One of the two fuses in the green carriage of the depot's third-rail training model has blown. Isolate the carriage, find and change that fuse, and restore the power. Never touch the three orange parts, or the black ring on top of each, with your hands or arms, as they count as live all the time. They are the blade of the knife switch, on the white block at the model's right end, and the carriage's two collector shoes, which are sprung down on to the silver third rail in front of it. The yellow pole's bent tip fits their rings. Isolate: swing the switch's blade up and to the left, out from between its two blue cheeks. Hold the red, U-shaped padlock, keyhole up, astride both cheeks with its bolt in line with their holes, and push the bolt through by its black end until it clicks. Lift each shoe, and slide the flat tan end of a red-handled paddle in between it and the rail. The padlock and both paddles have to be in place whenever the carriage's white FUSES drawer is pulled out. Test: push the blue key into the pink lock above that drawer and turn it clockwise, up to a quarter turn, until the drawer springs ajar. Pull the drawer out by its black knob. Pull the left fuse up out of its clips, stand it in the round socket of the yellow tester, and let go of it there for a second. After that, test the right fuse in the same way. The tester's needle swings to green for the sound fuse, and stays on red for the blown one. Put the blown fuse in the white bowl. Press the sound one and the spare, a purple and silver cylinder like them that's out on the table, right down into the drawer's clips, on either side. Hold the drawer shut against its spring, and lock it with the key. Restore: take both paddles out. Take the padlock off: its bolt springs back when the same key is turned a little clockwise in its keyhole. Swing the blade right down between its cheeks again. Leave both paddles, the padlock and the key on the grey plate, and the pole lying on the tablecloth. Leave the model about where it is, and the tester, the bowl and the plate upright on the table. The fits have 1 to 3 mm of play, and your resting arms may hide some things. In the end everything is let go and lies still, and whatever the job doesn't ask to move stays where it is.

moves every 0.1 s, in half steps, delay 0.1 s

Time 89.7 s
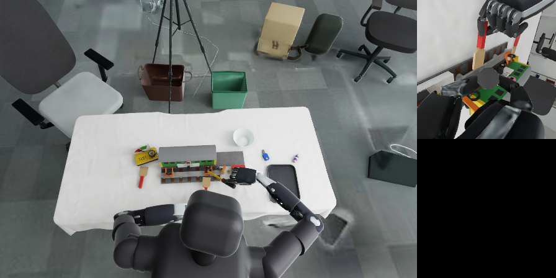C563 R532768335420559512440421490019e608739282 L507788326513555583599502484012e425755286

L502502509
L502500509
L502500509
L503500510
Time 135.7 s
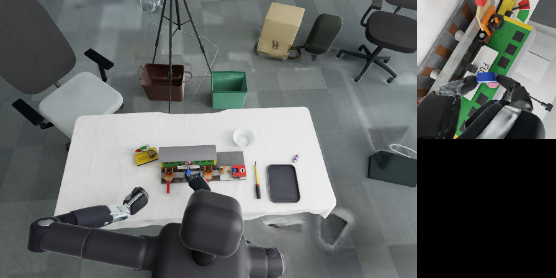C563 R488773343457542580448416516026e552780260 L431768322482558580597499523028e391687268

R500500490
R501500494
hold
hold
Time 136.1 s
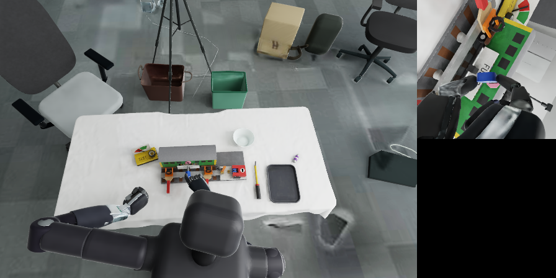C563 R488773341457542580448416516026e555780259 L431768322482558580597499523028e391687268

hold
R530496497504490495490
R559492495506482488490
R569492498506482485490
R565494493508482484490
R568498491508484481490
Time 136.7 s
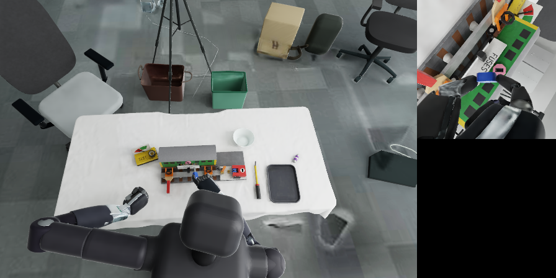C563 R498772340451543576439421506026e563780259 L431768322482558580597499523028e391687268

R566500490507486482490
R563506487508488481490
R567512482512490476490
R555512483509492478490
